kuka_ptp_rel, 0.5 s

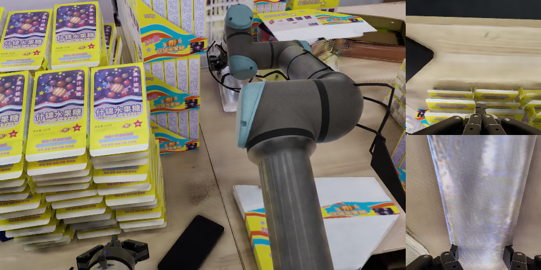R joints 83 -20 36 -134 -90 0, 997 -290 23, 47 -5 -88, 11 99 0, 60. L joints 3 -99 162 -155 -37 -87, 356 102 87, 79 2 -61, -2 100 0, 0. Camera -80 13 752, 72 -14 -68, -19 -98 0

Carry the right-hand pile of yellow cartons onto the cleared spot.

R: PTP_REL {A1 0.00, A2 -0.06, A3 0.06, A4 0.00, A5 0.00, A6 0.00}
R: GRIP(20.2)
L: PTP_REL {A1 -0.05, A2 -0.39, A3 -0.11, A4 0.76, A5 0.01, A6 0.05}
L: GRIP(0.0)
